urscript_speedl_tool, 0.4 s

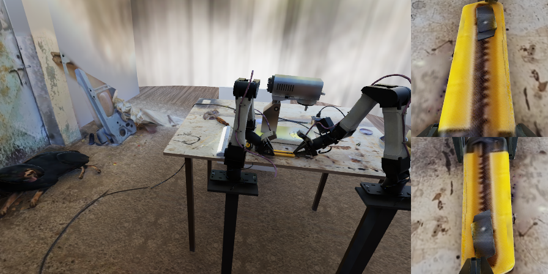R 466 618 972, -82 56 14, 21 7 98, 0. L 351 633 1005, 81 56 -17, -19 -2 -98, 42. Camera 649, 0 48 88, 100 0 0

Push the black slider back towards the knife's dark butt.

speedl(in_tool([-0.002, 0.002, 0.000, 0.00, 0.00, 0.02]), a=5) # right
rq_move(255) # right
speedl(in_tool([0.000, 0.000, 0.001, 0.00, 0.00, 0.00]), a=5) # left
rq_move(255) # left
